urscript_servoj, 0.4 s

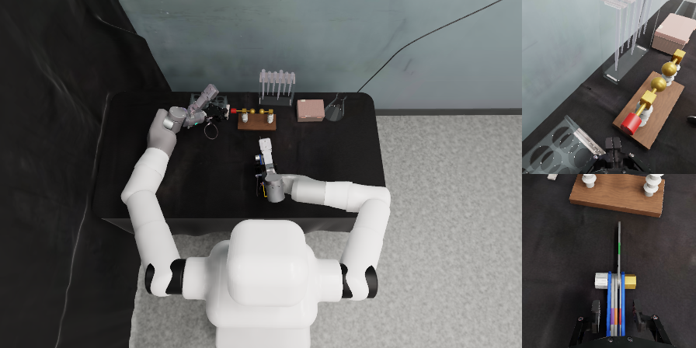R joints 64 28 -95 -104 107 8 -68, 451 -9 56, 65 14 -75, 21 -98 0, 40. L joints -71 29 83 -38 -56 9 -40, 671 163 96, 52 -63 -57, -77 -64 0, 1. Camera -6 10 1245, 33 -1 -94, 2 -100 1
servoj([1.1218, 0.4815, -1.6646, -1.8234, 1.8725, 0.1356, -1.1943]) # right
rq_move(110) # right
servoj([-1.2317, 0.5019, 1.4399, -0.6555, -0.9780, 0.1553, -0.7043]) # left
rq_move(250) # left

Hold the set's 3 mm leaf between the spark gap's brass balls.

servoj([1.1226, 0.4523, -1.7071, -1.7991, 1.8665, 0.0681, -1.2110]) # right
rq_move(251) # left
